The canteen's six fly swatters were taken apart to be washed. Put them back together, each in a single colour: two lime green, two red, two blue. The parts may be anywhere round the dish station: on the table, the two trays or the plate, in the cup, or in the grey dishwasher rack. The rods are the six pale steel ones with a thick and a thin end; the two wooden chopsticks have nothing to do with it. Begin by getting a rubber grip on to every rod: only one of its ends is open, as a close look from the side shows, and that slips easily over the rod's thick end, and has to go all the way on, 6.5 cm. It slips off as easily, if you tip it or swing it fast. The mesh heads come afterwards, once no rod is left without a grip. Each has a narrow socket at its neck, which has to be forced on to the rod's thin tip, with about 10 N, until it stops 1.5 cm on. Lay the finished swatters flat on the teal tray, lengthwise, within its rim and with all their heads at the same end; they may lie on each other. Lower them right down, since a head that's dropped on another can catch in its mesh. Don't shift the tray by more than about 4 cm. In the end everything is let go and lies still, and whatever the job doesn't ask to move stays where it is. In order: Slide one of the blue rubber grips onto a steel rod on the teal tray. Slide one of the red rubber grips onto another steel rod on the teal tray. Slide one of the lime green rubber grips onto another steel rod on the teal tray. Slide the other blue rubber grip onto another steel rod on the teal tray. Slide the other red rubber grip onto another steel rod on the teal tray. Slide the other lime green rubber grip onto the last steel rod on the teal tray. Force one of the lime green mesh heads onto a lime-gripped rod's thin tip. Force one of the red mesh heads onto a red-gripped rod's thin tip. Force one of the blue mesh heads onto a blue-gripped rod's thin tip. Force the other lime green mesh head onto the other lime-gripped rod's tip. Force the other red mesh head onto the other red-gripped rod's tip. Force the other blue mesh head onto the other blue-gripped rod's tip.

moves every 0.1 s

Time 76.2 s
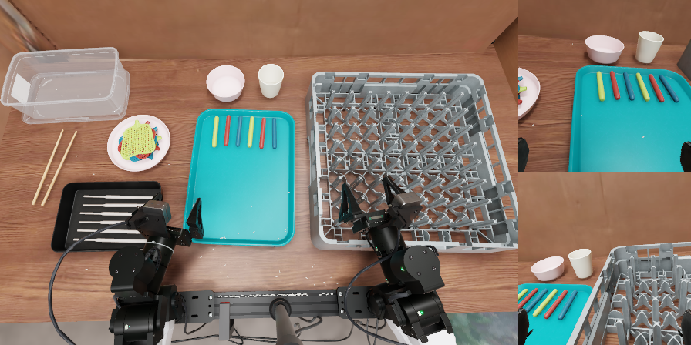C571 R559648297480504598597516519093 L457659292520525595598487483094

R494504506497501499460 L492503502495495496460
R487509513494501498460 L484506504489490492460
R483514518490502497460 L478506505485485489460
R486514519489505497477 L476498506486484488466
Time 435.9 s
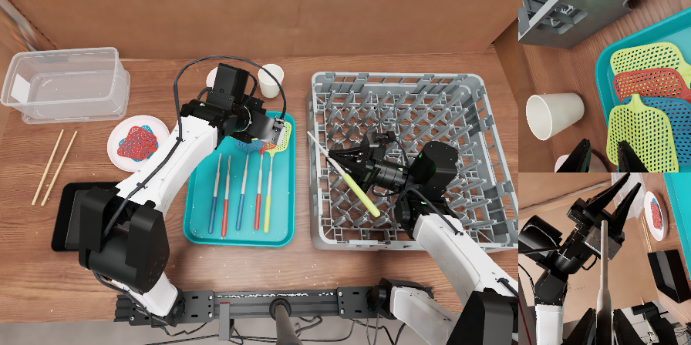C571 R539643309408508538497596472009 L505664344542580542469557424019

R498505492 L507530519486488517500
R499502495 L506531518486489517500
R500500498 L505531517488489516500
L503528515490490514500
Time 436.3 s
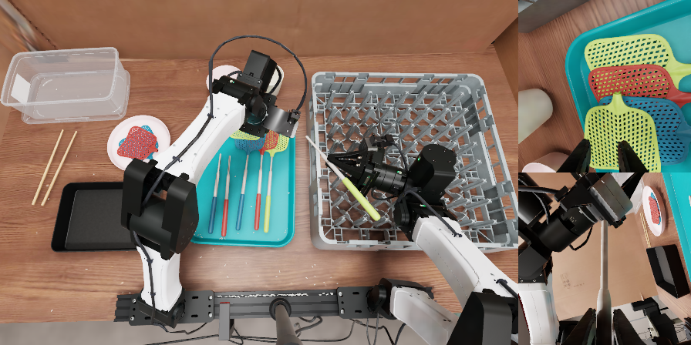C571 R538644308407508537497596471009 L507672347524592531468537413019

L502525513492492512500
L500518510495494508500
L500517509496495506500
L500517506495496506500
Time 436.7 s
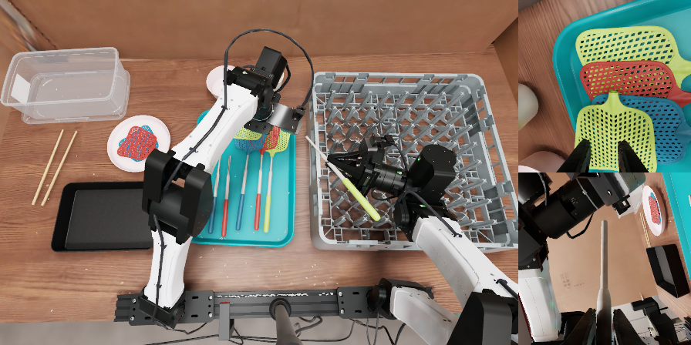C571 R538644308407508537497596471009 L508675349515595526470530409019

L501519505494496506500
L501521504494496507500
L501521504494496507500
L501520505494497507500
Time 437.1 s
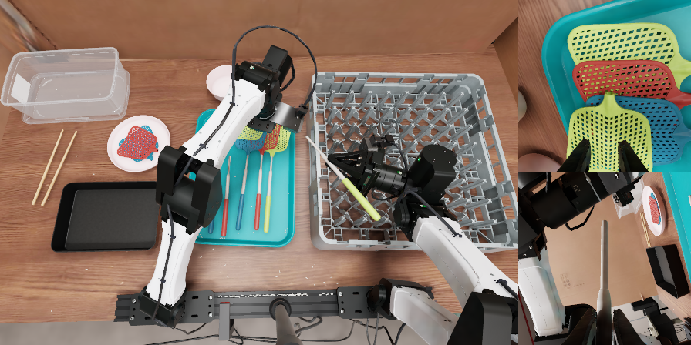C571 R538644308407508537497596471009 L508678350509597521471523407019

L501518504496497505500
L501516504498498503500
L500513502498499503500
L500512501498499503500
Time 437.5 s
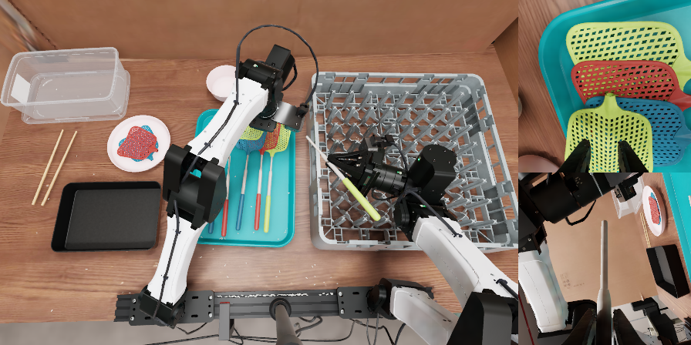C571 R538644308407508537497596471009 L508679351507598520472522406019

L500512501498499502500
L500513500497500502500
L500512499498500502500
L500507500
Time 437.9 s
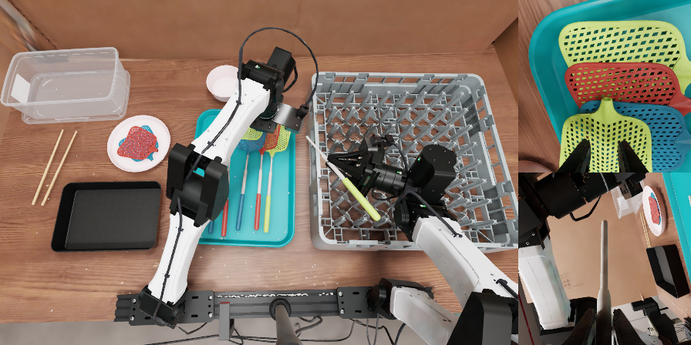C571 R538644308407508537497596471009 L508682351505598519472519406019

L500502500
hold
hold
hold
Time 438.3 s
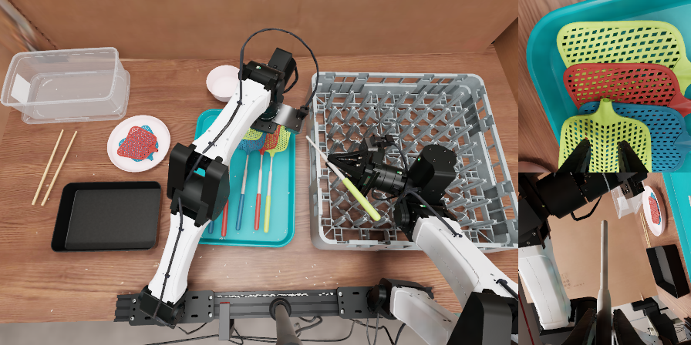C571 R538644308407508537497596471009 L508682351505598518472519406019

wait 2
L501508502499501500500
L501517504
L500524504498502500500
L500524504
